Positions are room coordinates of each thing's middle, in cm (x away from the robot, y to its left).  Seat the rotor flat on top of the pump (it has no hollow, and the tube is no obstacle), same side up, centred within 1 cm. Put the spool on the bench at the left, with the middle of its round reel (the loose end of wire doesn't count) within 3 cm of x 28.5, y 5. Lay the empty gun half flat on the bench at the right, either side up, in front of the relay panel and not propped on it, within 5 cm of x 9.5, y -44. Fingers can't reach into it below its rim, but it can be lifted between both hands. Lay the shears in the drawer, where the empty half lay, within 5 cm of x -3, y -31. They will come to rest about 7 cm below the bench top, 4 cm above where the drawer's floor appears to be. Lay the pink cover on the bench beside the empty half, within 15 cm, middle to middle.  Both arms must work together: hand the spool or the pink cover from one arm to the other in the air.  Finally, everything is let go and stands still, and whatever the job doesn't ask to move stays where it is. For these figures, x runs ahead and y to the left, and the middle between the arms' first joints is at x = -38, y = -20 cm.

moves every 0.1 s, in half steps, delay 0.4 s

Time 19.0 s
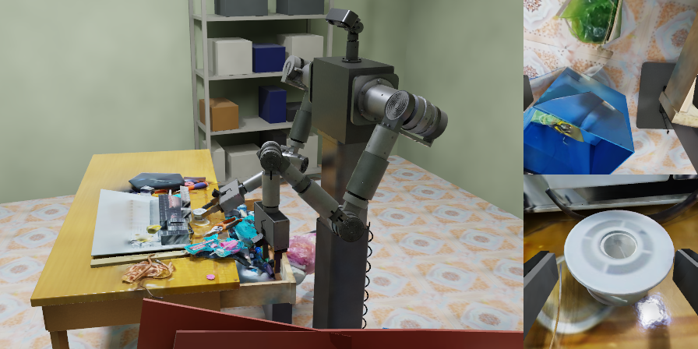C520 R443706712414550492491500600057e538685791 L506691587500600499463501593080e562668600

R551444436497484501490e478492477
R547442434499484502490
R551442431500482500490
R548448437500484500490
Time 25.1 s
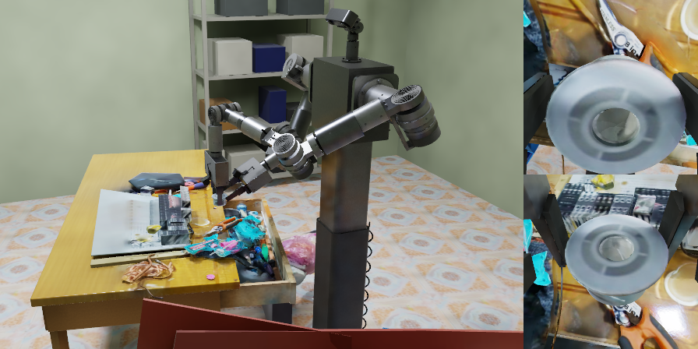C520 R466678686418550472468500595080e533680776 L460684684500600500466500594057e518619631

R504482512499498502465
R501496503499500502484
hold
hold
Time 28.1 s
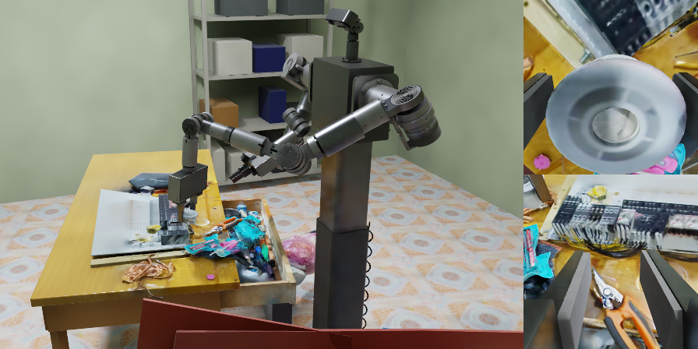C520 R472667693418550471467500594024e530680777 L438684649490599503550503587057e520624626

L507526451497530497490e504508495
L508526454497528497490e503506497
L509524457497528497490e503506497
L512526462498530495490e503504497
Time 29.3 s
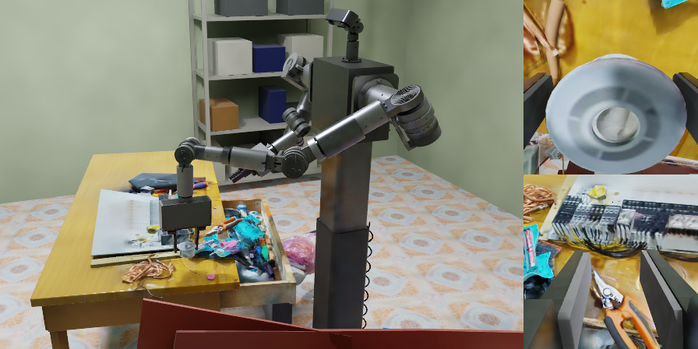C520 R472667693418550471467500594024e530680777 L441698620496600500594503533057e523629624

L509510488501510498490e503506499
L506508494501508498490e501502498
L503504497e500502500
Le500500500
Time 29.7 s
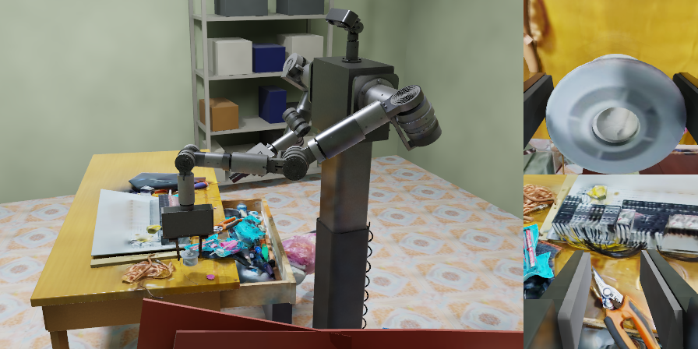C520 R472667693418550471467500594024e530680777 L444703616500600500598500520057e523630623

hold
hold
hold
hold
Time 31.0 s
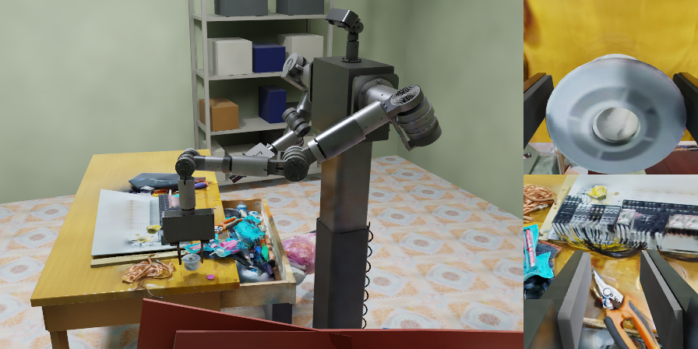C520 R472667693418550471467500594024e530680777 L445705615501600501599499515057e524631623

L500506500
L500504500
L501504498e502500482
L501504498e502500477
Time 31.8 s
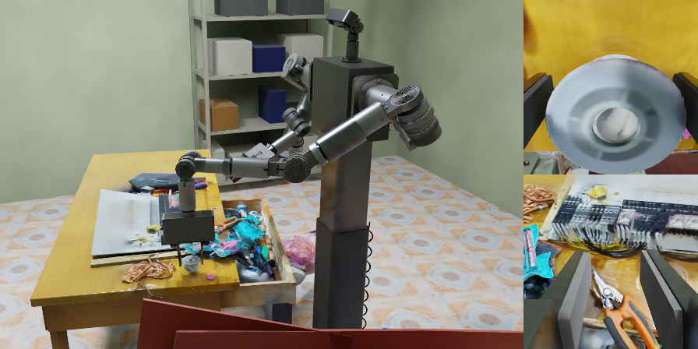C520 R472667693418550471467500594024e530680777 L445707615501600501599499515057e524631619

L502504501
L500504500e502498484
L500506500e500496481
L502504490
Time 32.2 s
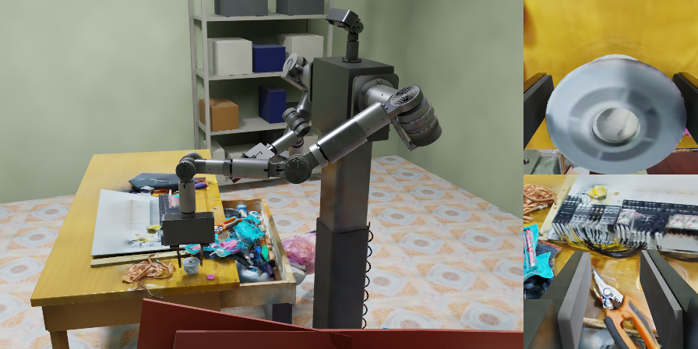C520 R472667693418550471467500594024e530680777 L445708614500600500599500515057e525631617

L501504496
L501504498
L501504498
L500504500
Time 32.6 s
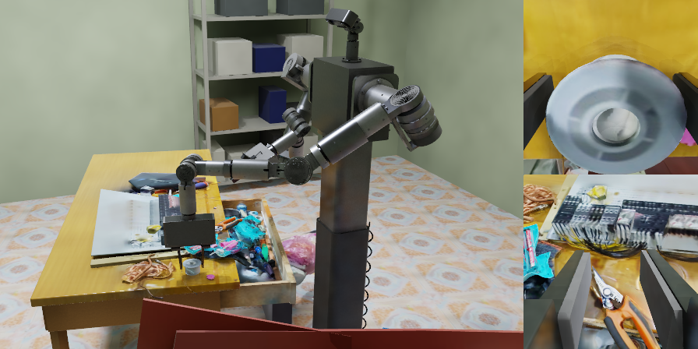C520 R472667693418550471467500594024e530680777 L446709614501600500599499515057e525631616

L500506500
L500506500e500496487
L500504500e499494485
L502504490
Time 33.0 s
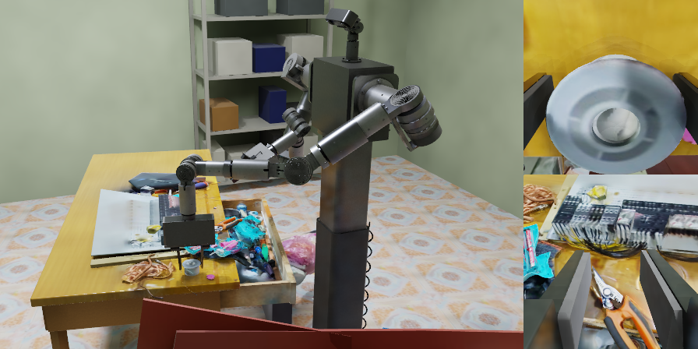C520 R472667693418550471467500594024e530680777 L445709614500600500599500515057e525631615

L501504496
L501504498
L501506498
L500500500
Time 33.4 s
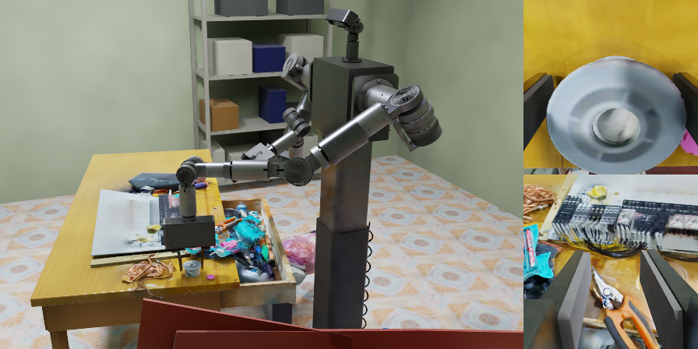C520 R472667693418550471467500594024e530680777 L445711615500600501599499515057e525630614

L500500500
hold
L502500501
L502498501
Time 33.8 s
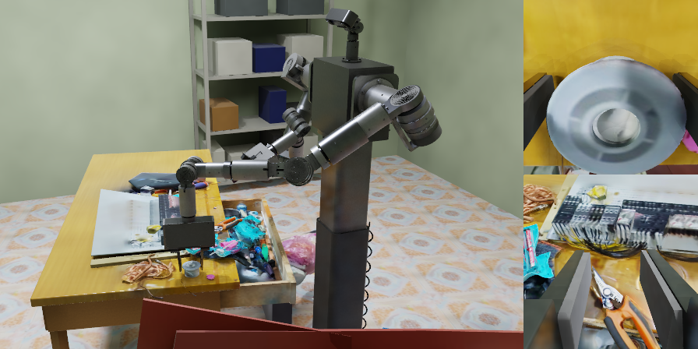C520 R472667693418550471467500594024e530680777 L445711614500600501599500515057e525630614

hold
L500500500500500500520
L501500498500500500520
L500500500500500500515
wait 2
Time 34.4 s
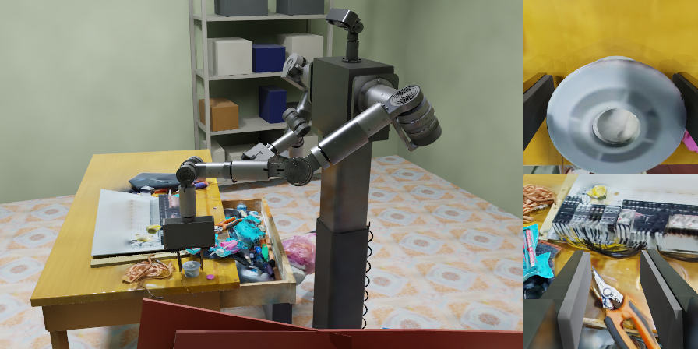C520 R472667693418550471467500594024e530680777 L445711614500600501599500515059e525630614

hold
L501484498
L500466500
L508446503
L515432505
L513446505499500502464
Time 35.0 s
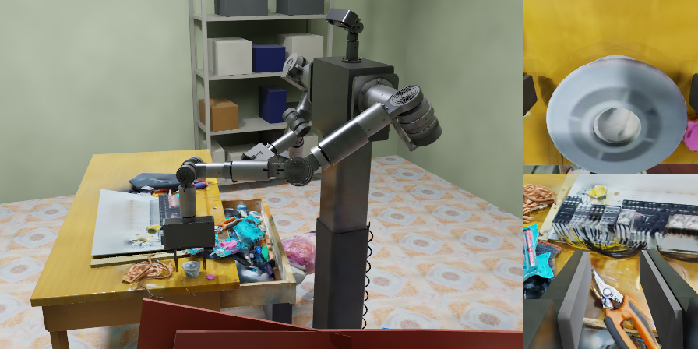C520 R472667693418550471467500594024e530680777 L445710614500600501599500515076e525630613

L511464504499500502464
L508484503500500500484e504498482
Le501494485
L500500494
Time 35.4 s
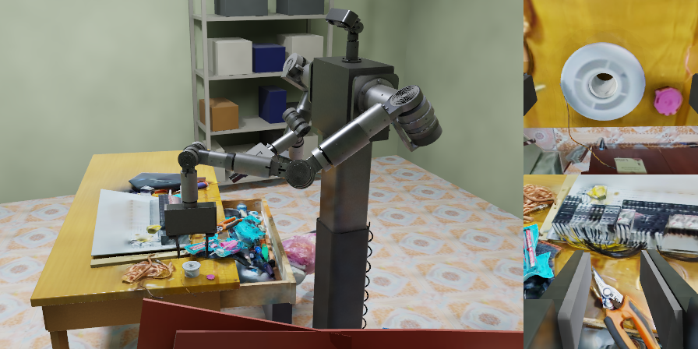C520 R472667693418550471467500594024e530680777 L447699615500600500599500515066e526631611

hold
hold
R488518509505502493500e493500502
R462564535516506480500e478498509
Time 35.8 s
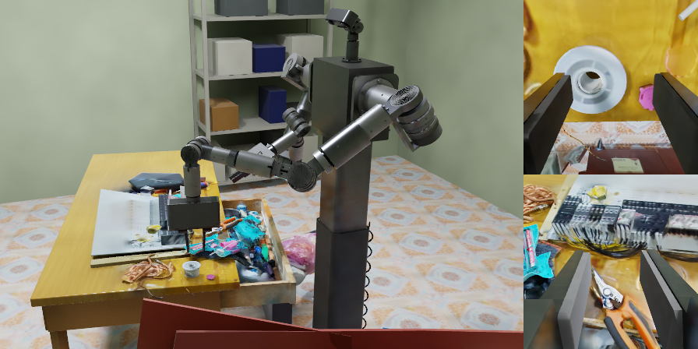C520 R472667693418550471467500594024e530680777 L449696616501600501599499515039e527632608

R432612571526514463500e457498518
R415640605532518448500e438494524
R420638626530518436500e425492532
R436616634521518429500e419486535
R456582622510516431500e423484536
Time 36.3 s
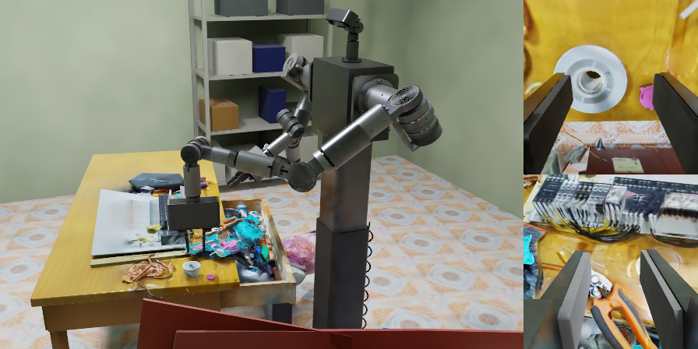C520 R468677698424561478469496595024e527679778 L449696616501600500599499515039e527632608

R473548603501514439500e429482536
R481518576497508454500e445484529
R488506545495506473500e466488517
R492500516497504490500e487496508
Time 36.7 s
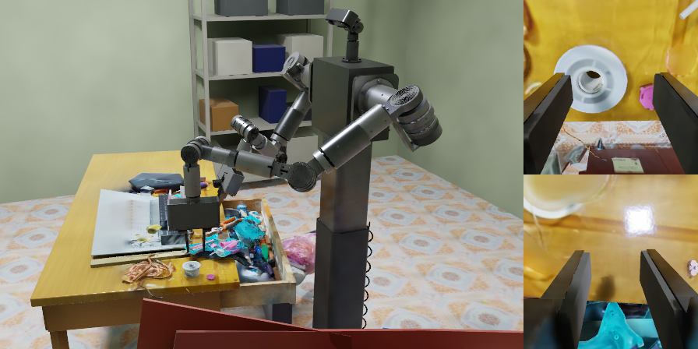C520 R455705723462593499476491597024e513677784 L449696616501600500599499515039e527632608

R497500503
hold
hold
hold
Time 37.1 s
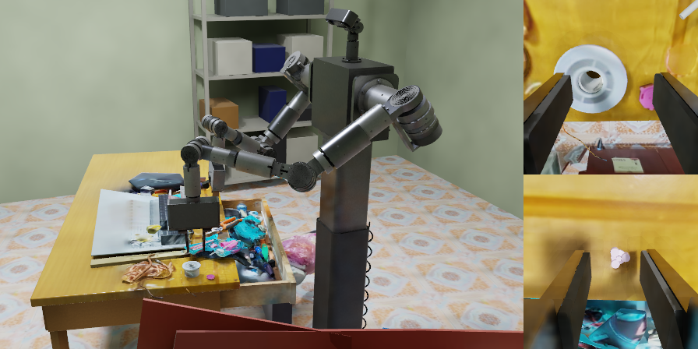C520 R452709737491600499480499598024e503675789 L449696616501600500599499515039e527632608

R500502500
R500504500500496500500
R499504502
R499506502500496500500
R502506501
R501506503500498500500
R499504502
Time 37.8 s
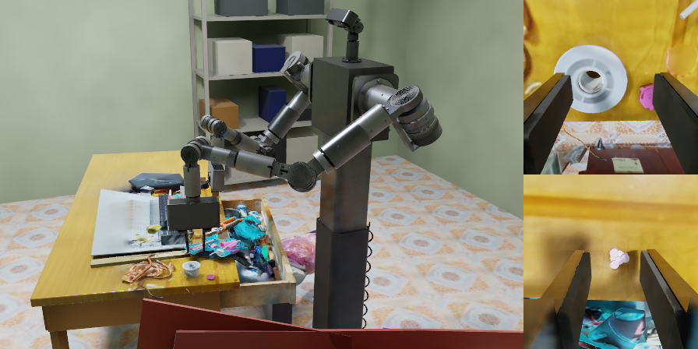C520 R452709737491600498479500598024e502674789 L449696616501600500599499515039e527632608

R499504502500498500500
R500506500
R502506501
R502506501500498500500
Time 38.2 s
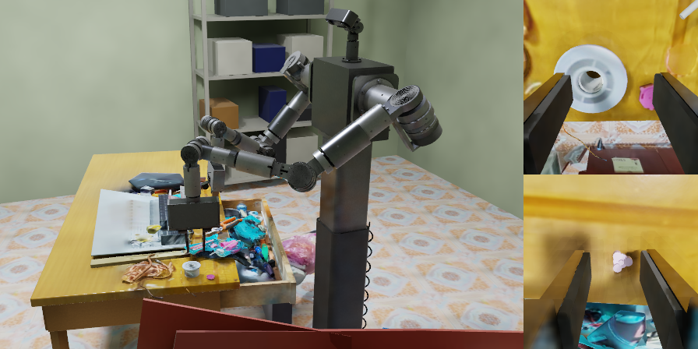C520 R452710736491600497477500597024e502675790 L449696616501600500599499515039e527632608

R500506500
R499506502502498501500
R501506503
R500506500
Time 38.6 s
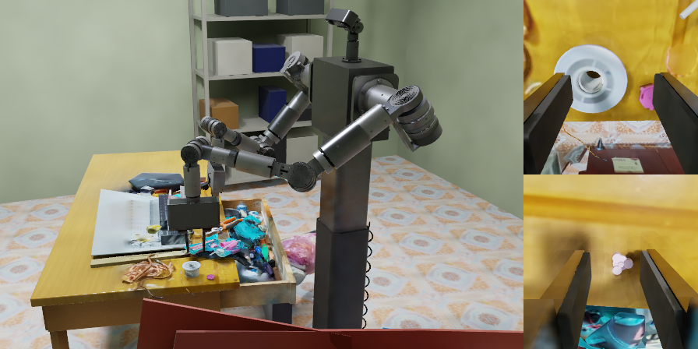C520 R452711736491600497475501597024e503675790 L449696616501600500599499515039e527632608

R500506500
R500504500
R502506501
R502506501
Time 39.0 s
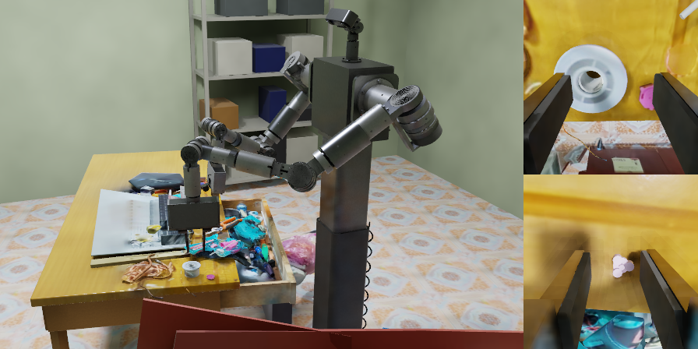C520 R452712736491600498474500597024e503675791 L449696616501600500599499515039e527632608

R500506500
R499506502
R499506502
R502506501
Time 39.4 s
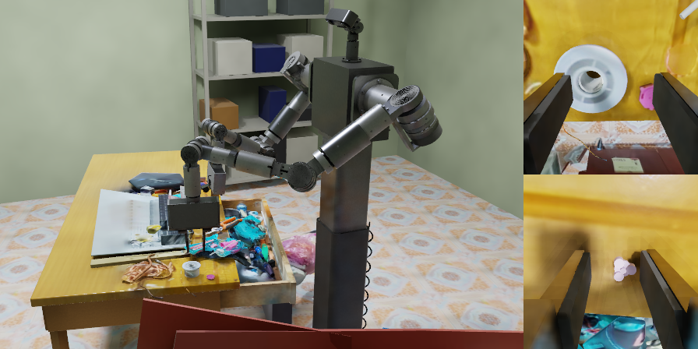C520 R452713736491600497474500597024e503675791 L449696616501600500599499515039e527632608

R502504501
R500500500
hold
R500500500
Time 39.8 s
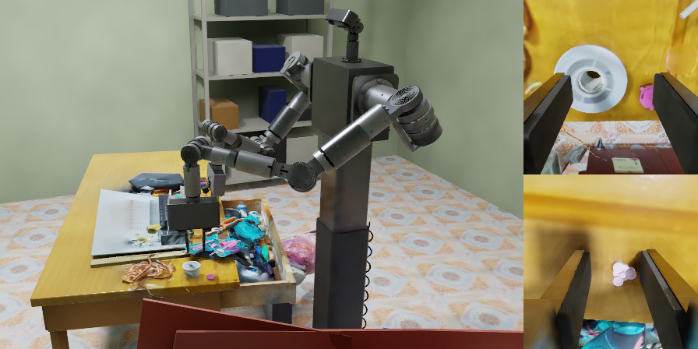C520 R452714736491600498474500597024e504676791 L449696616501600500599499515039e527632608

R502498501
R502496501
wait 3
R499500504
R497500508
R498500506500500500495
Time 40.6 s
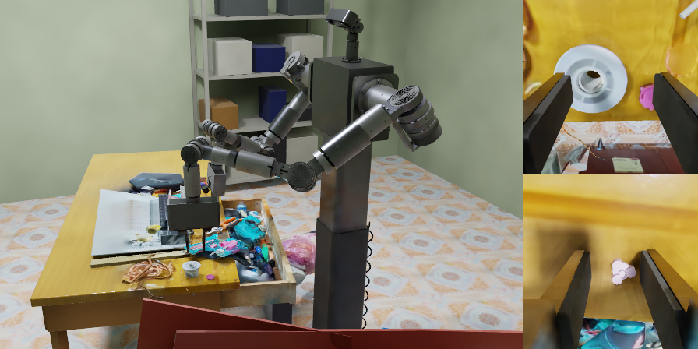C520 R452714737491600498474500597024e504676791 L449696616501600500599499515039e527632608

R499500502500500500495
R502500501500500500495
R502500501500500500495
R500502500500500500495
R500502500500500500495
R500500500500500500495
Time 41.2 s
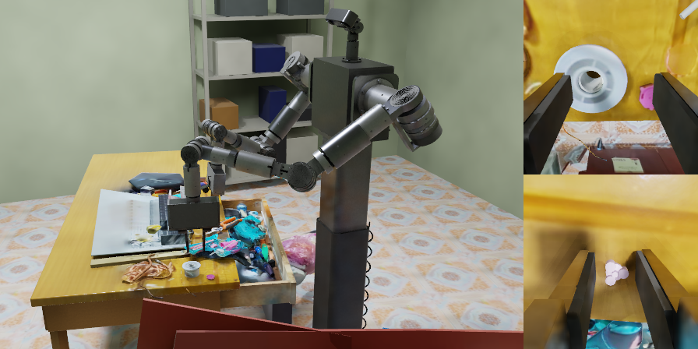C520 R452714737491600498474500597018e503676792 L449696616501600500599499515039e527632608

R500500500500500500495
R500500500500500500495
R500500500500500500495
R500500500500500500495
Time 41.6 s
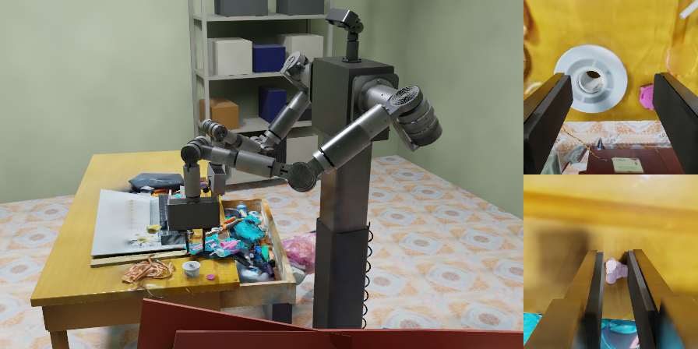C520 R452714737491600498474500597011e504676792 L449696616501600500599499515039e527632608

R501480498500500500508
R501462496
R500464487497490503500
R500470481493478508500
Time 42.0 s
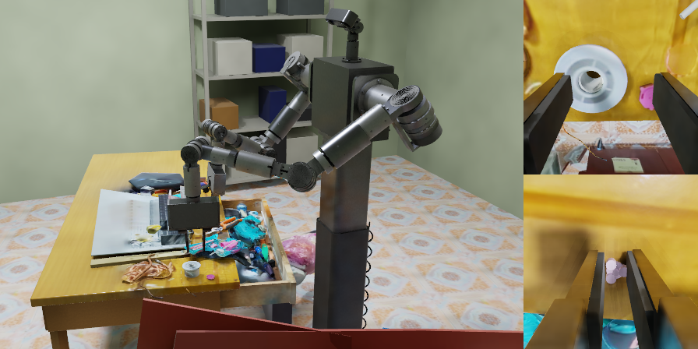C520 R452714737491600498474500597010e503676792 L449696616501600500599499515039e527632608

R500484489496486505500
hold
hold
hold
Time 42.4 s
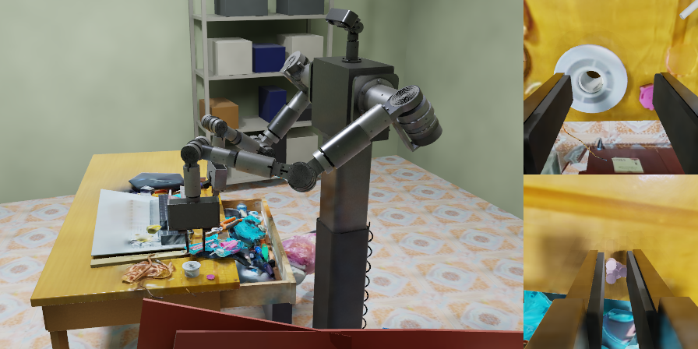C520 R452708736490599496469501595010e502675791 L449696616501600500599499515039e527632608

hold
R500498487497498501500e499498497
R503492446494486504500e490492486
R507486394490472509500e479480469
R516478350485460512500e471468456
R534472323483452511500e464458447
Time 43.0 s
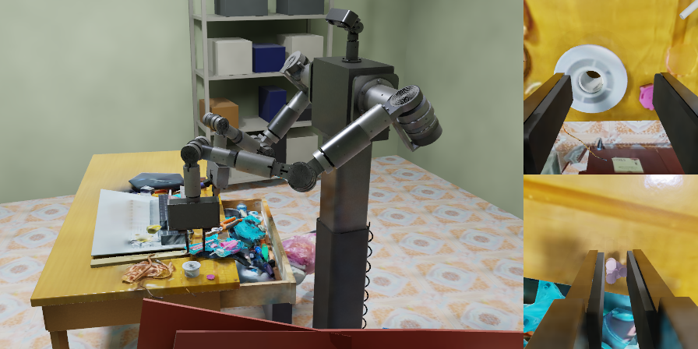C520 R453706735489599494464502593011e501674790 L449696616501600500599499515039e527632608

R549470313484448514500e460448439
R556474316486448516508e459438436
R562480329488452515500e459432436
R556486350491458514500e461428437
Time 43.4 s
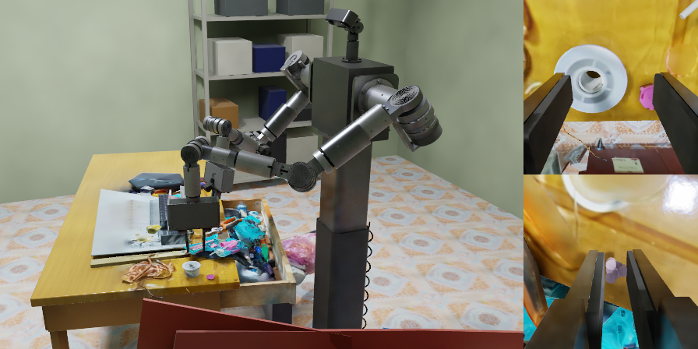C520 R455704710485597482444507582009e497670785 L449696616501600500599499515039e527632608

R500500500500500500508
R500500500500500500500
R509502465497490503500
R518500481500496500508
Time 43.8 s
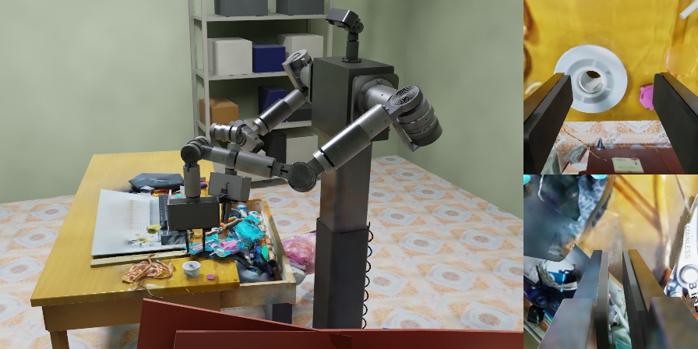C520 R468700672486593465417509555006e489658773 L449696616501600500599499515039e527632608

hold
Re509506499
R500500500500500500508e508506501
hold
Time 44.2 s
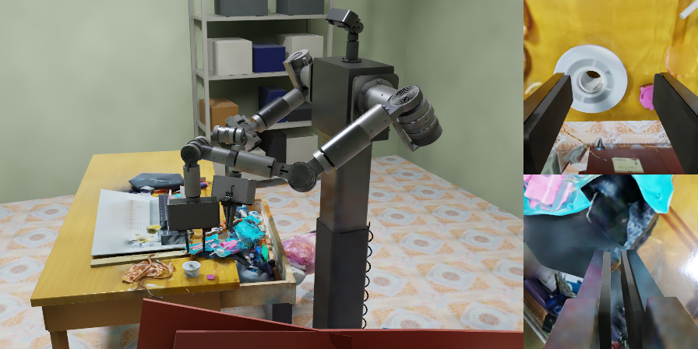C520 R471699667487592464414508551004e487654770 L449696616501600500599499515039e527632608

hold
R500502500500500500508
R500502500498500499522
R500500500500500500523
